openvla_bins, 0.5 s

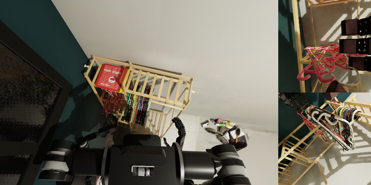R 235 360 1174, -66 -57 -50, 24 -78 57, 117, tips -37 84 167, 69 210 227, 66 239 203, 64 257 170. L -286 258 1321, 24 -2 97, -57 81 15, 35, tips -23 -99 156, -25 -148 162, -40 -152 125, -39 -170 99. Camera 1368, -1 -38 -93

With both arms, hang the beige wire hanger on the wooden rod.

128 128 128 128 128 128 255 128 128 128 128 128 128 128 128 128 128 128 128 130 127 125 129 138 123 72 128 128 128 128 128 128 128 128 128 128 128 128
